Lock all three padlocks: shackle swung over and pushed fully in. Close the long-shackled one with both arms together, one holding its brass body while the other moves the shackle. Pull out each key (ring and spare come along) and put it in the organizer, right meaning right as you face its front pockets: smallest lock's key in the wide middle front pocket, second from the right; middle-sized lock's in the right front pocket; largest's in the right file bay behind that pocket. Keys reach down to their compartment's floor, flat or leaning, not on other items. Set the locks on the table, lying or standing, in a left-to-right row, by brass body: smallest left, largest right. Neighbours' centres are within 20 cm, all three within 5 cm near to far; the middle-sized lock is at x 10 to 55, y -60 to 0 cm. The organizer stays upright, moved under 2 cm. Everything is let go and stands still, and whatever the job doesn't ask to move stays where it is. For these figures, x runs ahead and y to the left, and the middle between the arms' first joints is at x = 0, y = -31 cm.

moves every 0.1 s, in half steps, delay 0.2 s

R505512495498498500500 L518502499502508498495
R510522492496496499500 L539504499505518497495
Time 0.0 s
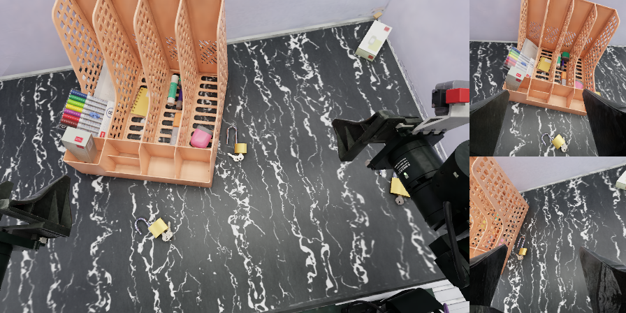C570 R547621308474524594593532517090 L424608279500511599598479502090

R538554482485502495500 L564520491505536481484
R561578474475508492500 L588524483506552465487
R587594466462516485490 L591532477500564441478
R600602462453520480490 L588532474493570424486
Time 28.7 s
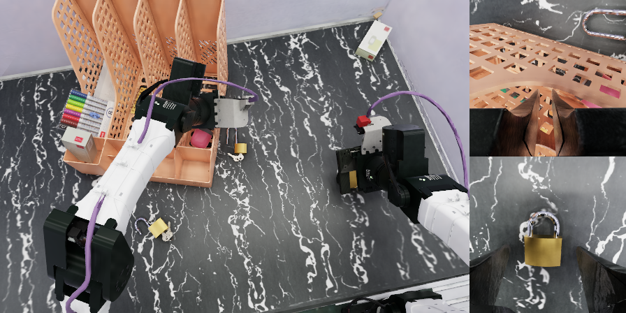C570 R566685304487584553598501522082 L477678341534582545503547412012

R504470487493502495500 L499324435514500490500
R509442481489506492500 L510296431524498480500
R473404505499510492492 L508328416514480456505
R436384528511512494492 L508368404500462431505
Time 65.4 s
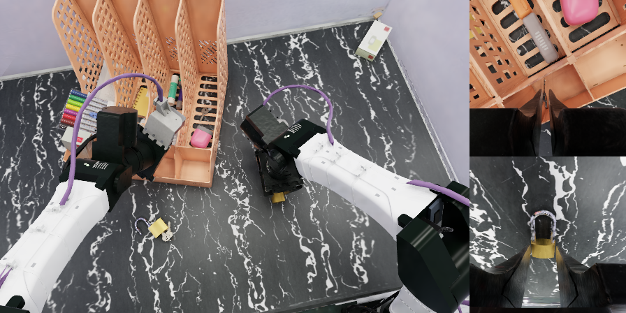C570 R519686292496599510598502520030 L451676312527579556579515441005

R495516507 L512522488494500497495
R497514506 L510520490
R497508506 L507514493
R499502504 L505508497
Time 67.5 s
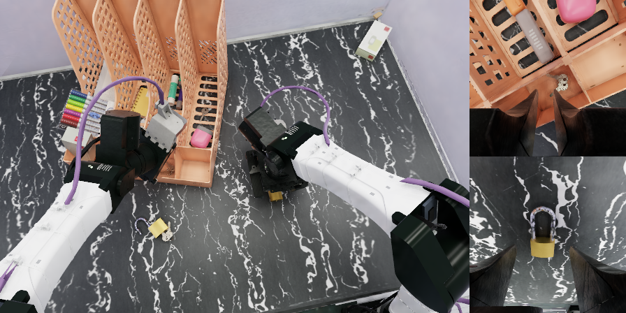C570 R519688293497599511598501521065 L452678311528579555580513441017

R513476482491500492500 L493490472492500501500
R506442489497500493500 L485466455490502500500
R496414499503500496500 L480440442488502500500
R447394503517490505500 L468390440498500498500
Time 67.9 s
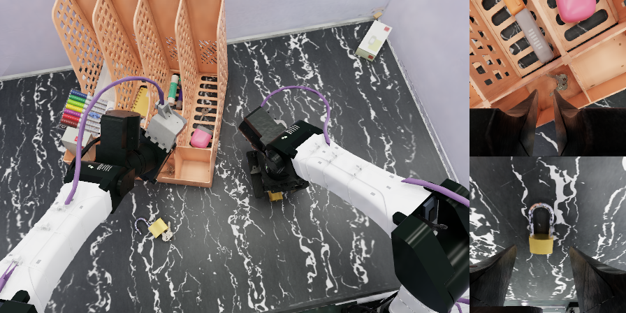C570 R519686292499600509598499521065 L452679310527580553580512441016

R405382500531480511500 L459350442511498496500
R362400476540468517500 L436334438520484487507
R340424460543460520500 L418336431525470482507
R336448453543460522500 L404356421526460476510
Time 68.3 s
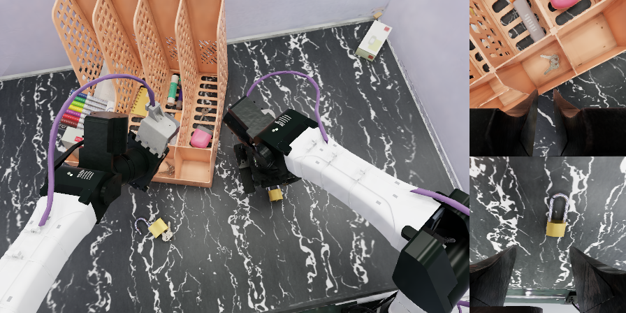C570 R507672292494598518595500532065 L449662303529578555581511442018

R330456463544460526500 L402382410521454471505
R324460474545460532500 L402400408520454467508
R319470477543460532500 L406406411520454465505
R322486475539460531500 L412410410518458465507
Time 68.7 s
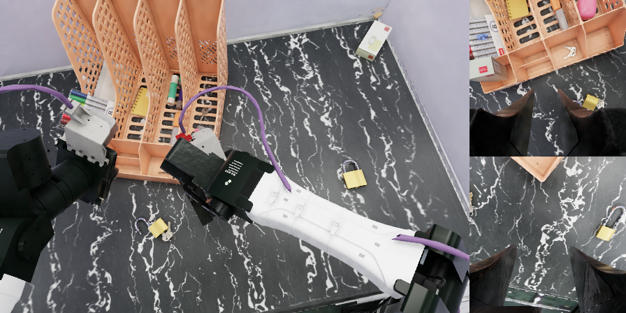C570 R482666280478593531583502555065 L433638293523563575592511463028

R320492475535462532500 L420414411516464466500
R359520484526474525500 L427422427510474475500
R395544494519486519500 L435430442507484485500
R442548506512496512500 L453438464503494492500
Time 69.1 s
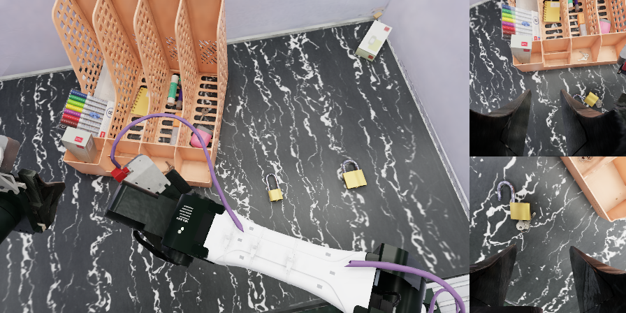C570 R458668272461585536569501572065 L416624280512550586599502485034

R469542513509502508500 L468450474502498498500
R485524518507504507500 L487476483
R487510516507504507500 L496496487
R487504514507502507500 L498502489
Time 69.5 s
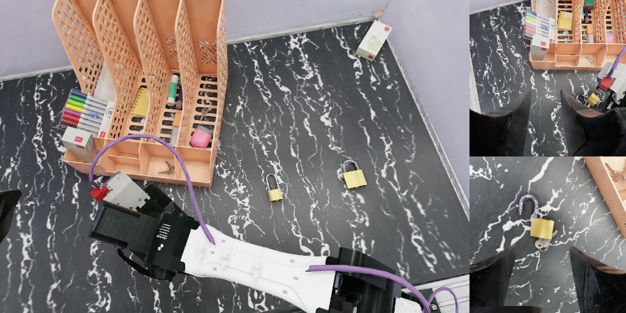C570 R452675271459584536567500575065 L410614277509546588600500491034

R489502514507502507500 L495498491
R490504512505502505500 L495496493
R492504513505504505500 L493496493
R492502511505502505500 L495496495
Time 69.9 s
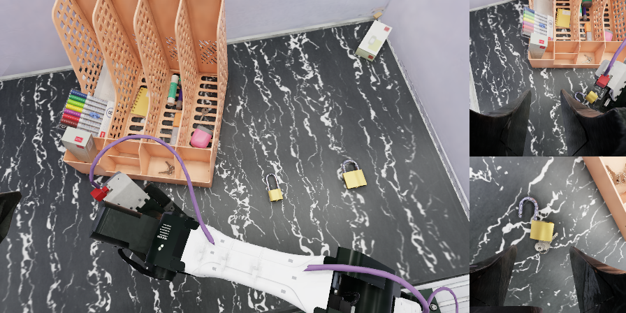C570 R452675271458583537566500575065 L410615276510548587599499490034

R494502509 L496496497
R497502506
hold
R500496502
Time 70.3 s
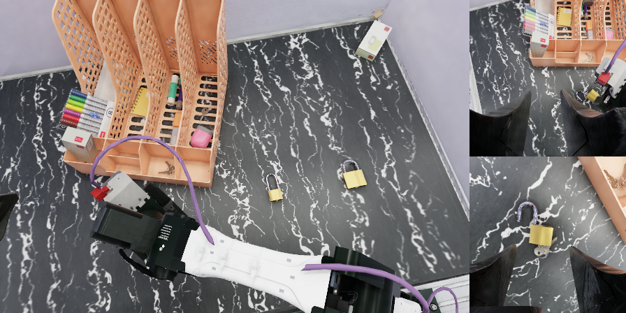C570 R451676272457582539567500574065 L409615276510548587599499489034

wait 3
R498516502498506500500
R491536503498510500500
R487558504498516500500
R483574505498520500500
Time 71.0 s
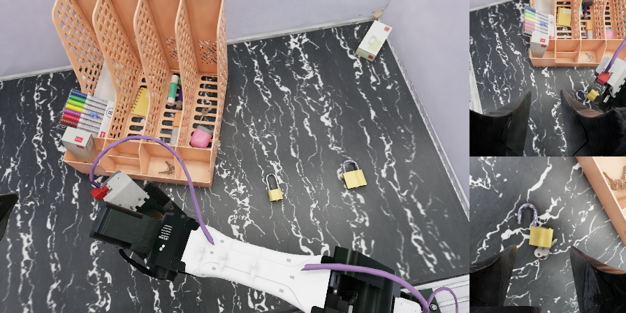C570 R450677273457581540567499574065 L409615276510548587599500489034

R486562502500518502500
R486542500499514506500
R488516500501510508500
R488502498501506508500
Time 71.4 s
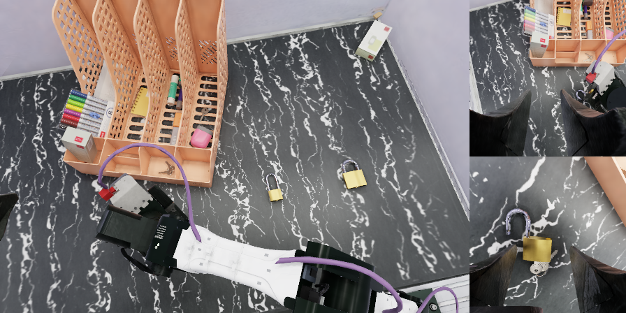C570 R450688274463583542572497569065 L409615276510548587599500489034

R493502495499506504500
R495502493
R497502493
R497504491
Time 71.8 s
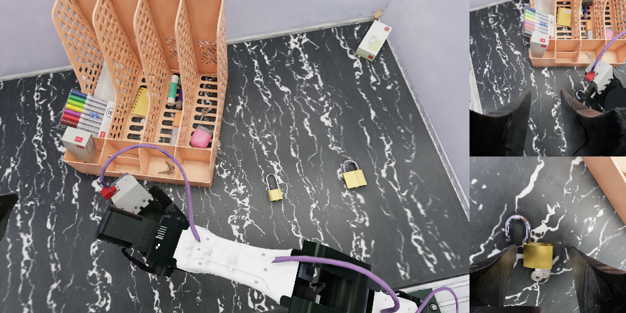C570 R449688275461581543573498568065 L409615276510548587599500489034

R497502491
R497502493
R497500493
hold
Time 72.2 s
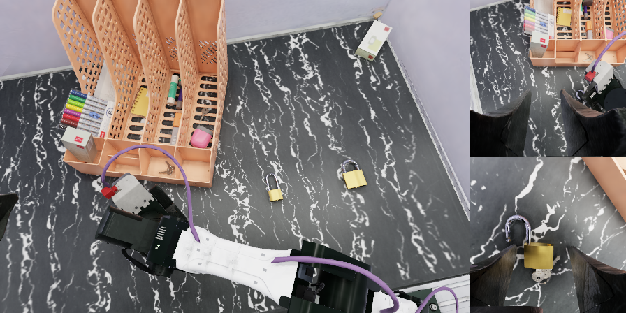C570 R449688274462581544575499567065 L409615276510548587599500489034

hold
R500496502
R500496502
hold
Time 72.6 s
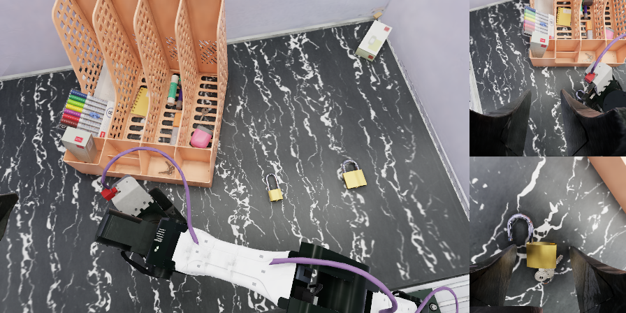C570 R448689274462582543575500566065 L409615276510548587599500489034

hold
hold
hold
R502500502500498500460
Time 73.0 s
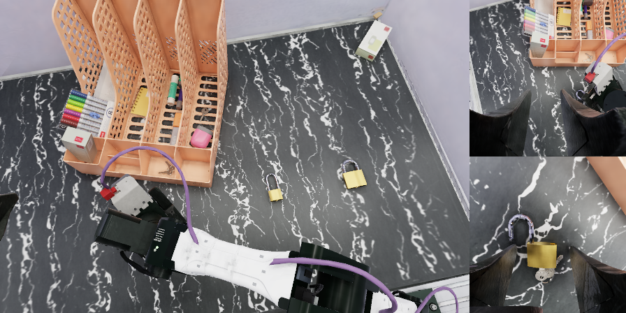C570 R448688274462582543575500566065 L409615276510548587599500489034

R500500502500498500460
R500500502500498500460
R500500500500498500465
R500500500500498500464
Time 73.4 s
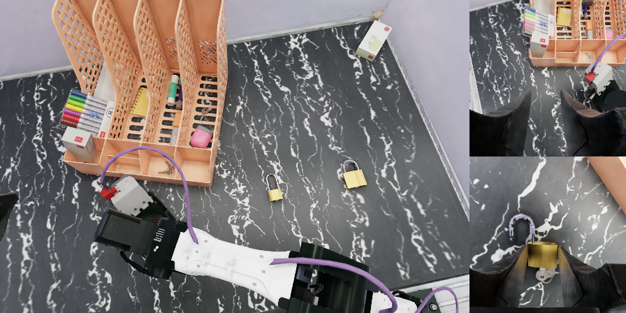C570 R448688274462582543575500566037 L409615276510548587599500489034

R500500500500498502464
R507492497498498498490
R514486492497498493490
R504450487494492501490 L507498505506500501500
R493414483490488508490 L512498510510500502500
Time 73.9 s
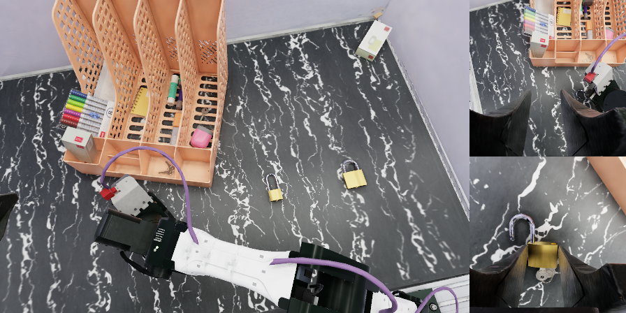C570 R449688274462582543575499567037 L409615276510548587599500489034

R518380487489462514490 L553508511514510490500
R546348492491438519490 L590522507516520478500
R597346502491414519490 L624538501514530452500
R628360512493398517490 L636544497514536431500
